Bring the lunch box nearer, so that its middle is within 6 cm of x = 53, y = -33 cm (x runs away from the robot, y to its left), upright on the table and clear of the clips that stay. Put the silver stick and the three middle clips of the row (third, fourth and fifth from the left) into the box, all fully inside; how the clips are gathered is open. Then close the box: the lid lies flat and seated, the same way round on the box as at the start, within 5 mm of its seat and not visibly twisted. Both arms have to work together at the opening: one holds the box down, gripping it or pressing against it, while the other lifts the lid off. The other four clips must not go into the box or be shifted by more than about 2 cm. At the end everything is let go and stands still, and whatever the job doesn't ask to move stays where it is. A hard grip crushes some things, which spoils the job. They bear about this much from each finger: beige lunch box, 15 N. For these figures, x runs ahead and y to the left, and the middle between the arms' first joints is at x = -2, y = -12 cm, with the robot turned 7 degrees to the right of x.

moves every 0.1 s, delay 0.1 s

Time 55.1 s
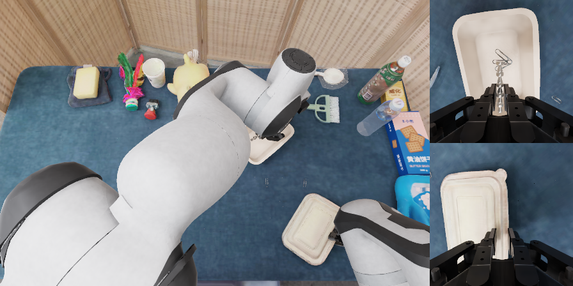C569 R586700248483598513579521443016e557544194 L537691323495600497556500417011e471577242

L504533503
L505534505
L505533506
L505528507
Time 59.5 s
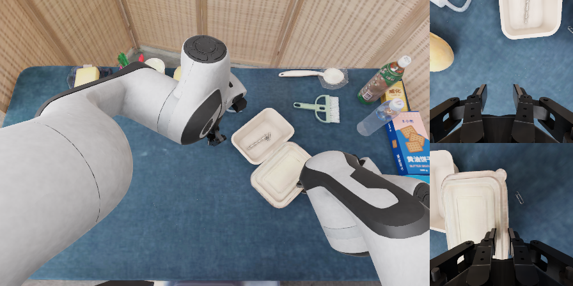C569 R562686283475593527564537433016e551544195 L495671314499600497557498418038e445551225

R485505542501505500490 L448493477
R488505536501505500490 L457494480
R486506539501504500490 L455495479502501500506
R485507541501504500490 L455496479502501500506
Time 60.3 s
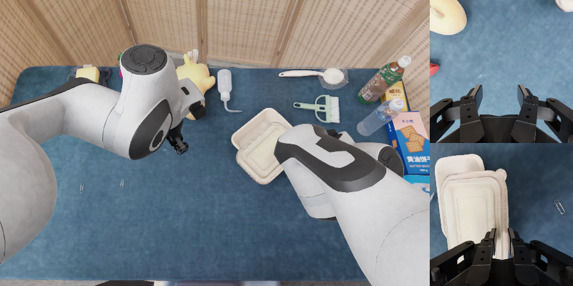C569 R552686299474592528563538432016e548547207 L474669309500600498557498418049e434546216

R492507530501504499490 L484499486
R494506526501504499490 L486500487502502501500
R496505522501504500490 L486500489
R497504520501504500490 L487500490
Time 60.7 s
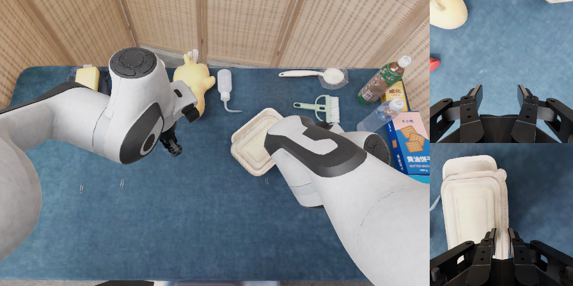C569 R549688305474592528562538432016e547549212 L471669307501600499557499418049e432545214

R497504520501503500490 L488500490
R497504520501503500490 L490500490
R496504520501503499490 L491500491
R497504517500503499490 L491500491
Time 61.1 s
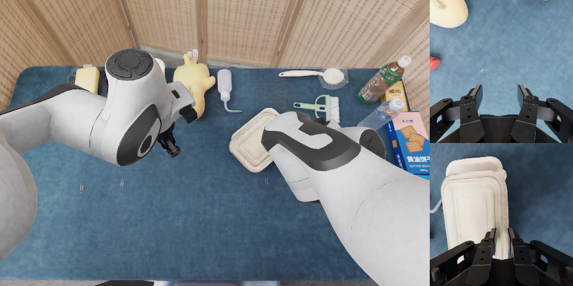C569 R547688308474592528562538432016e547550214 L470669307501600499557499418049e431545213

R498503515500503499490 L491500491
R500503512500503499490 L491500491
R502502511 L491500491
R503502510 L493500492
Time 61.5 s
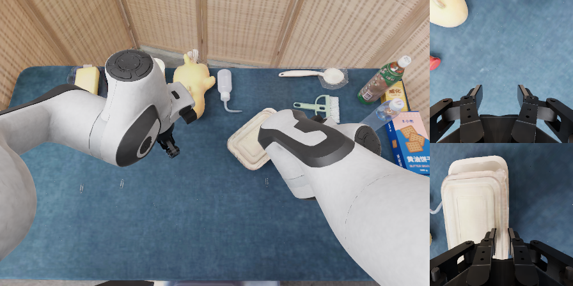C569 R546688309474592528562538431016e546550215 L469669306500600500556500417049e430544213

R503502510 L496499493
R503502510 L499499496
R503502510 L500499498
R503502510
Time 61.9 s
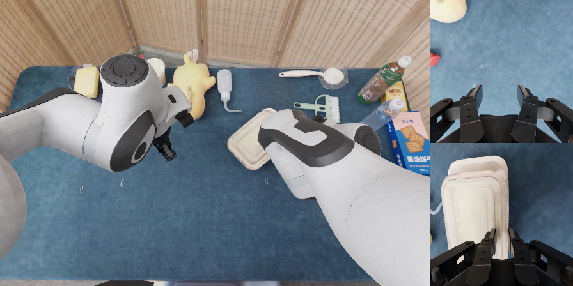C569 R546688309474592528561538431016e546550215 L468669305500600500555500417049e429544211

R503502509
R502502506
R501502503
R501501501500500500491
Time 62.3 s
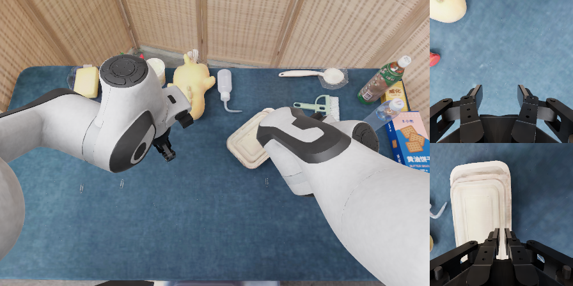C569 R547689312475592529561538430005e546551217 L468668305500600500555500417049e429544211

hold
hold
R500500500 L500500500
hold
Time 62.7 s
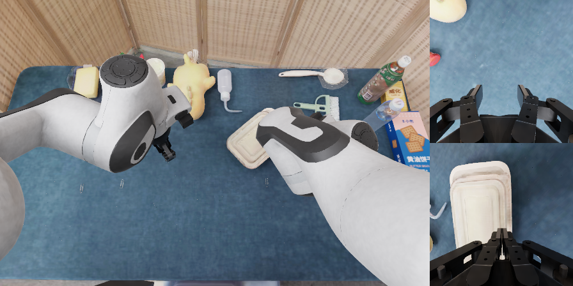C569 R547689312475593529561538430001e546551217 L468668305500600500555500417049e429544211

hold
hold
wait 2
R499502500498499498516
R498505500496499497516
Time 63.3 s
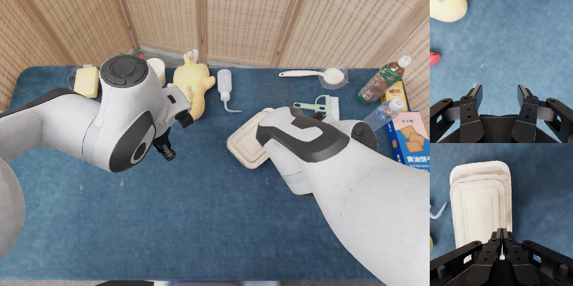C569 R547689312476593529561538430004e546551217 L468668305500600500556500417049e429544211

R496507500495499496524
R495509500495499497515
R497510500496499498510
R499510500497500499500
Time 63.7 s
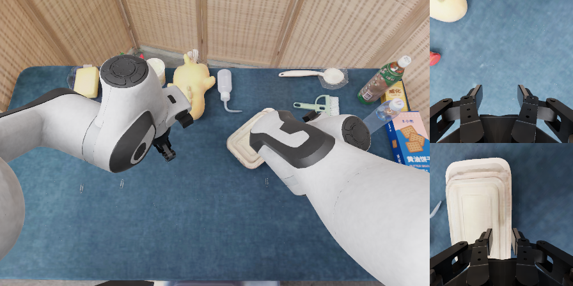C569 R545691312479595524563532430028e545552219 L468668305500600500556500417049e429544211

R501510500
R501509500
R501509501
R501508501
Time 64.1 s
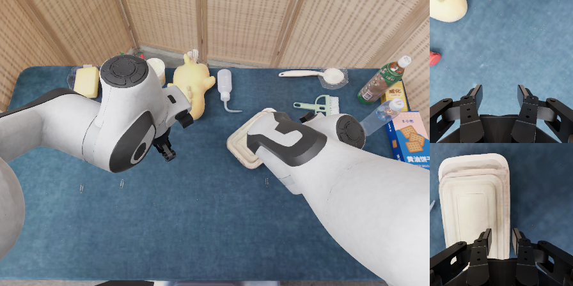C569 R545694311479595523563531429030e544553220 L468668305500600500556500417049e429544211

R501506501
R500503501
R500501501
hold
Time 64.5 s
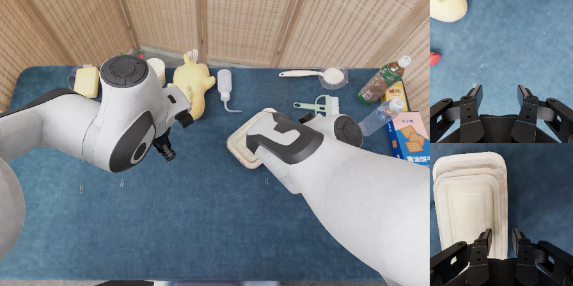C569 R546695311480595522564530429030e544554222 L468668305500600500556500417049e429544211

hold
hold
R499500501501500500470
R499500502501500500470
R499500501501500500473
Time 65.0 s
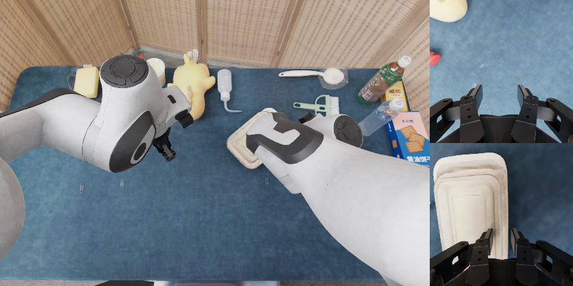C569 R546695312480595522563530429023e544554222 L468668305500600500556500417049e429544211

R499501501500500501482
R499498500500500501483
R499494500500500501483
R500490500500500501483
R500486499
R503485498499501500490
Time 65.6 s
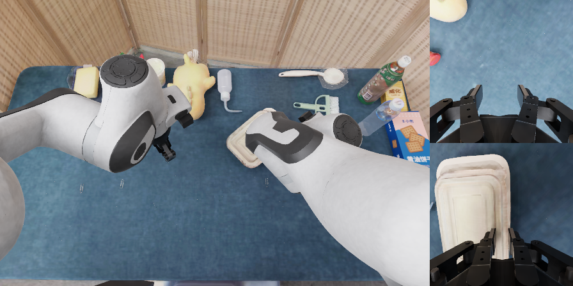C569 R545695313480595523564531429017e544554222 L468668305500600500556500417049e429544211

R505485497
R504487496
R501490494
R498492493
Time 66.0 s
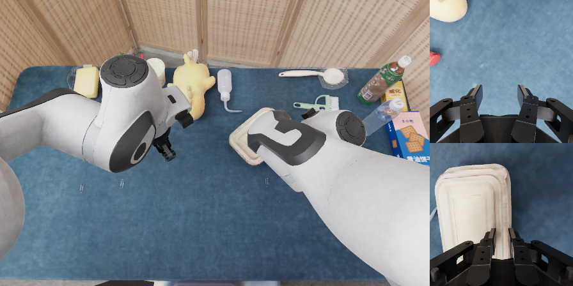C569 R547692314481595524563530429017e544553221 L468668305500600500556500417049e429544211

R497494492
R497494492
R497494492
R497494492
R497494492
R497494492
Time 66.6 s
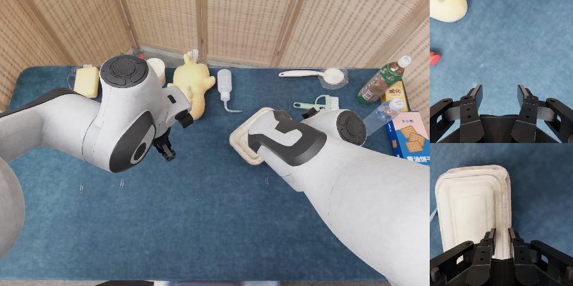C569 R547692314481595524563530428017e544553220 L468668305500600500556500417049e429544211

R498495493
R499497494
R500498496
R500500497
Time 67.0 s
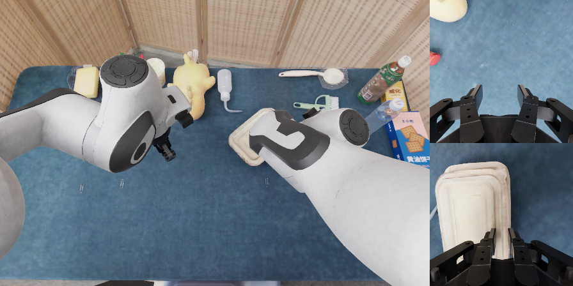C569 R547690312480595522563530428017e545552219 L468668305500600500556500417049e429544211

hold
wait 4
R503501504
R506501506
R507501508
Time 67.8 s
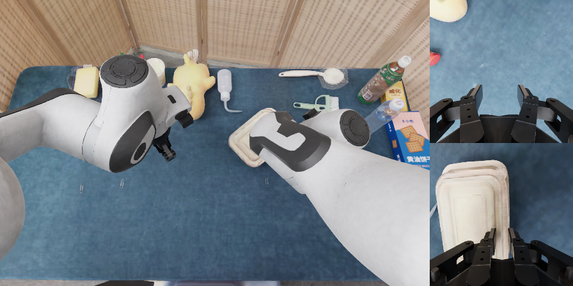C569 R547691312480595522563530428017e545552218 L468668305500600500556500417049e429544211

R508501510501500501490
R508502512
R507503512
R505507511
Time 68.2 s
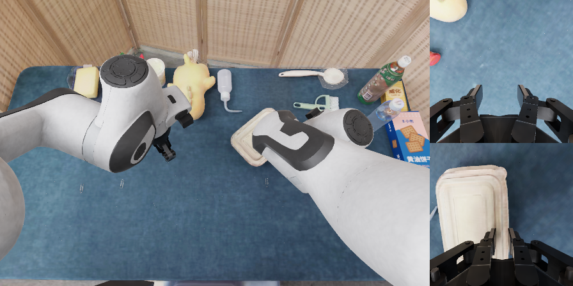C569 R549690313480595523562530428017e545552219 L468668305500600500556500417049e429544211

R504510510
R503510510
R502510510
R501508510
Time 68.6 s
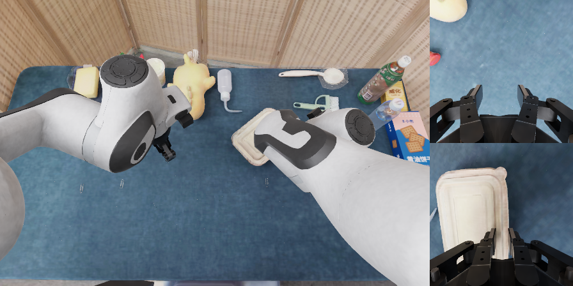C569 R549691313480595522562530427017e545552219 L468668305500600500556500417049e429544211

R501507510
R501507510
R501507510
R501507510
R501507510
R501507511
R501506509
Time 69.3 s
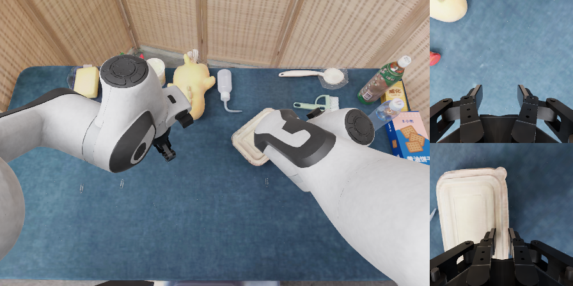C569 R549691313480595523562530428017e545553220 L468668305500600500556500417049e429544211

R501505507
R500503505
R500502504
R500501503
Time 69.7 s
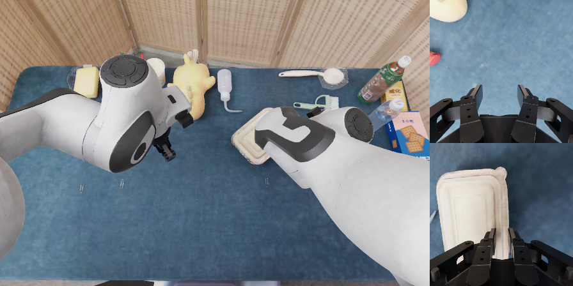C569 R550692314480595522562530428017e545554221 L468668305500600500556500417049e429544211

R500501503
R500501503
R500501503
R500501503
R500501503
R500501502
hold
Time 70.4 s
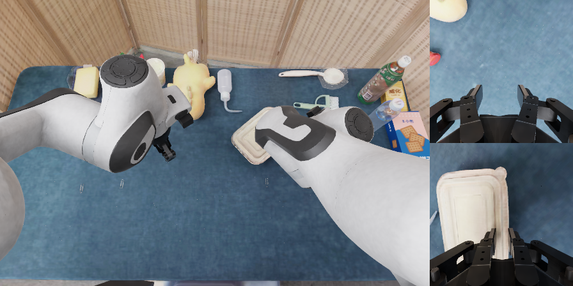C569 R550692315480595523563531428017e546554222 L468668305500600500556500417049e429544211

hold
hold
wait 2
R499500499501501500490
R499500498503502501490
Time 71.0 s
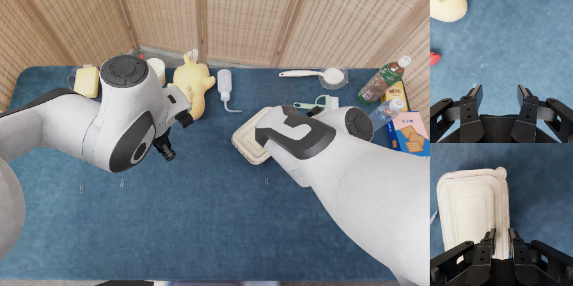C569 R550692315479595523563531428017e546554222 L468668305500600500556500417049e429544211

R500500498503502500490
R502500498
R504500498
R504500498
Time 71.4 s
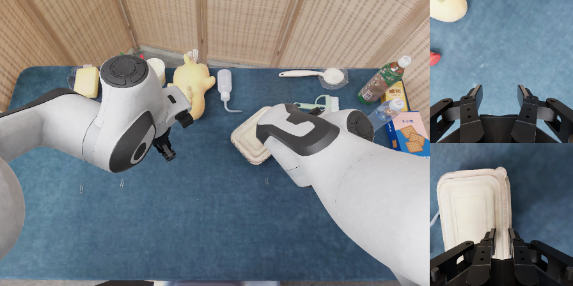C569 R549693315477594525561533428017e546554222 L468668305500600500556500417049e429544211

R504500498
R503501497
R502501497
R500500497
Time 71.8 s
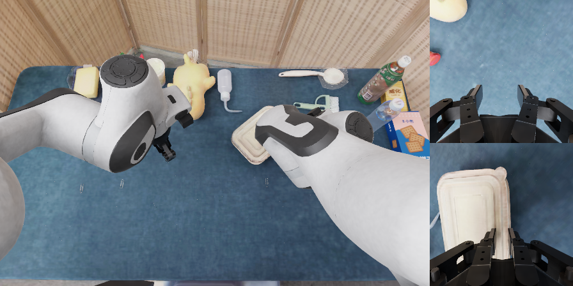C569 R550693315479594526561533428017e546554222 L468668305500600500556500417049e429544211

hold
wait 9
R500500500
R500503500501500501490
R500504499
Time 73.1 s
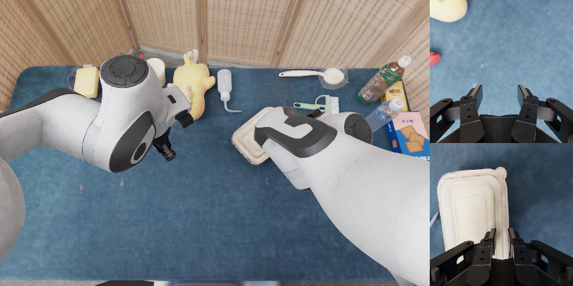C569 R550693315480594526561533428017e546554222 L468668305500600500556500417049e429544211

R500506499
R501507500
R502507501
R503507502
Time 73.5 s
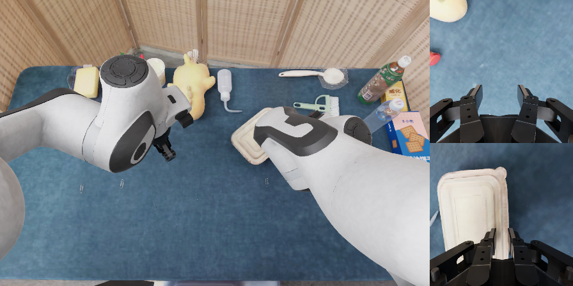C569 R549693314479594527561534428017e546554222 L468668305500600500556500417049e429544211

R503507502
R503506502
R503506502
R503506503
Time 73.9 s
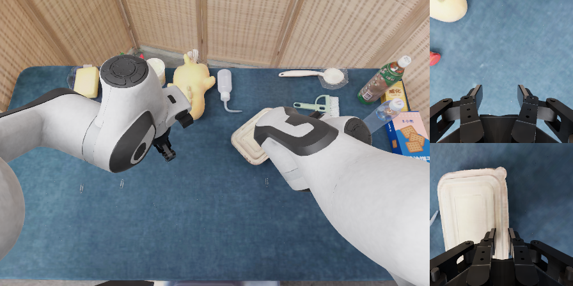C569 R549694314479594527561534428017e546554222 L468668305500600500556500417049e429544211

R503506503
R503506503
R503506503
R503506503
R502506503
R502506503
R501506502
R501505502
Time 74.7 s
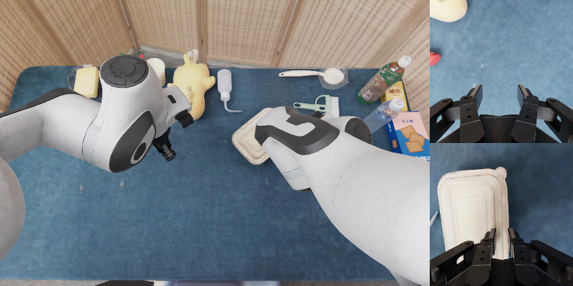C569 R550694314479594527561534429017e546554222 L468668305500600500556500417049e429544211

R500505501
R500504501
R500503502
R500501503
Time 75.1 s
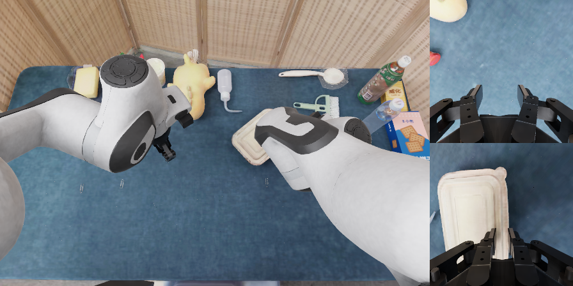C569 R550695314479594527561534428017e546555223 L468668305500600500556500417049e429544211

R500501503
R500501503
R500501503
R500501503
R500501503
R500501503
R500501503
R500501502
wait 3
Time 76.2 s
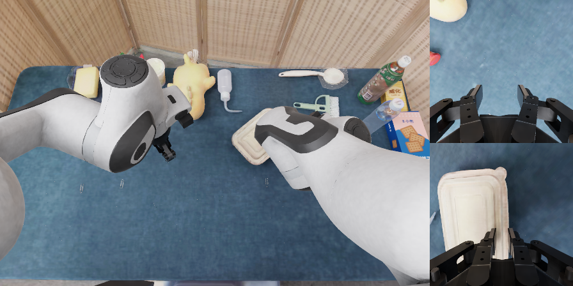C569 R550695315479594527561534429017e546555223 L468668305500600500556500417049e429544211

hold
R500500501500500500517
R500500500500500500517
R500491500500500500517
R500483500500500500510
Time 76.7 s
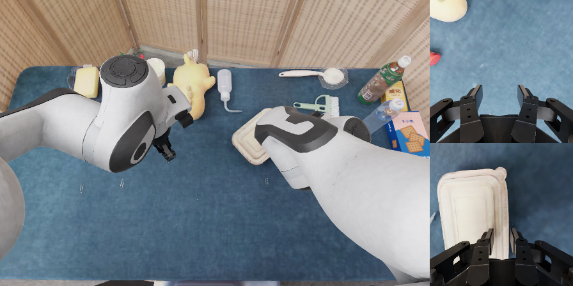C569 R550695315479594527561534429029e546555223 L468668305500600500556500417049e429544211

R500470499
R500459497
R502444487499500501509
R502434476498500502509
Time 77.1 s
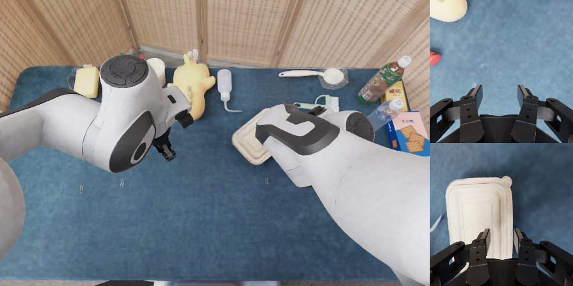C569 R551691317480594528562534430036e547553221 L468668305500600500556500417049e429544211

R505431463498501503518
R507432454497501503512
R504445453497501503514
R502458456497501502506
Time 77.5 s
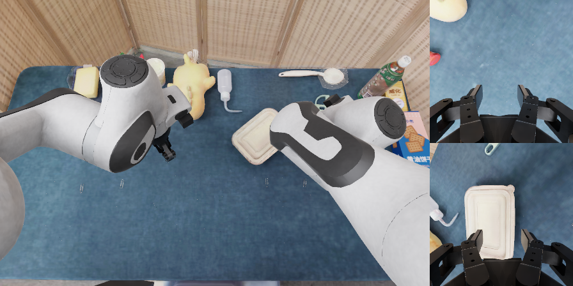C569 R555671314480594529563535430055e549547206 L468668305500600500556500417049e429544211

R499475464497501502500
R497487472497501501500
R496495477496501501500
R497498481496501501500
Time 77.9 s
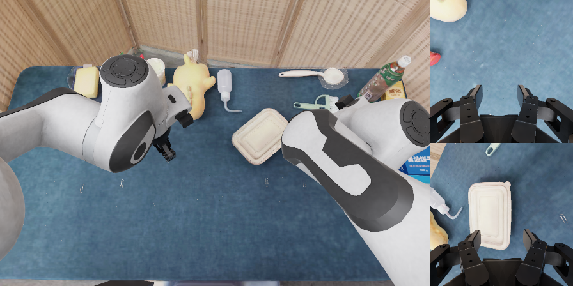C569 R555666309479593529562536430060e550544197 L468668305500600500556500417049e429544211

R497498482496501501500
R497497484497501501500
R497496484497501501500
R497496484497501501500
R497496484497501501500
R497496484497501501500
R497496484497501501500
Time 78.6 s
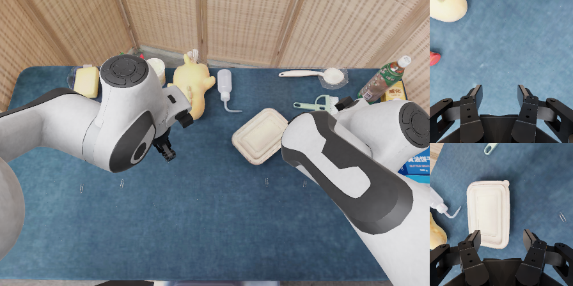C569 R555666308479594529562535430060e550544196 L468668305500600500556500417049e429544211

R497496486497501501500
R498495489
R498496494
R498498497
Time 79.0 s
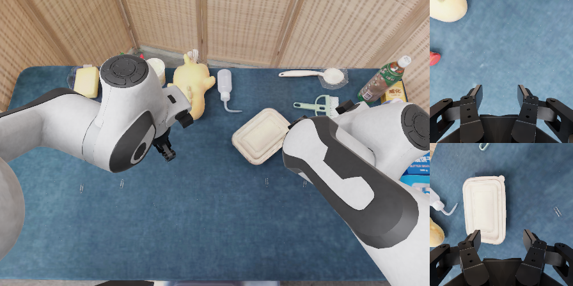C569 R555665305479594527562534429060e550543194 L468668305500600500556500417049e429544211

R498499498
hold
hold
hold
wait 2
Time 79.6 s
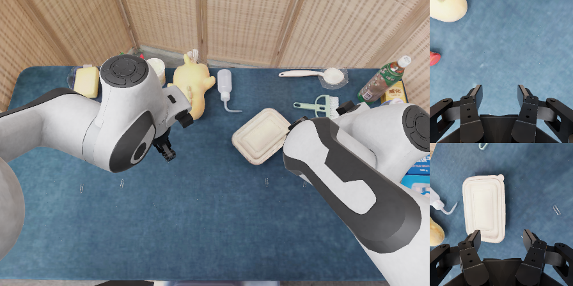C569 R555665305479594526561534429060e551543193 L468668305500600500556500417049e429544211

hold
hold
hold
hold
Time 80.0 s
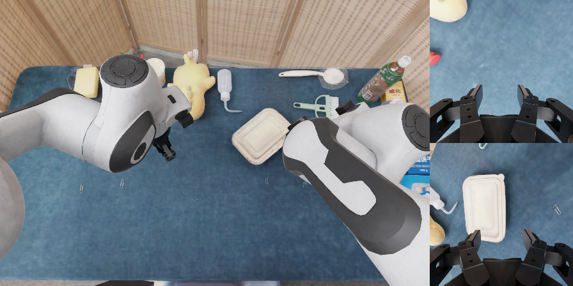C569 R554665305479594526561534429060e551543193 L468668305500600500556500417049e429544211

hold
hold
hold
hold
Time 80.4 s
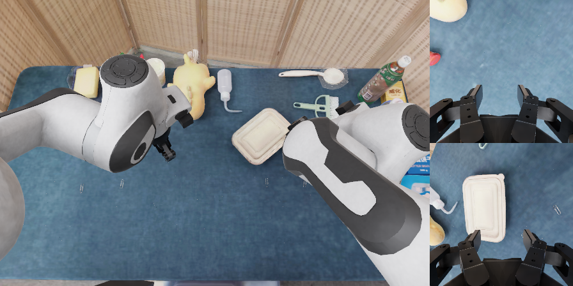C569 R554665305479594526561534429060e551543193 L468668305500600500556500417049e429544211

done
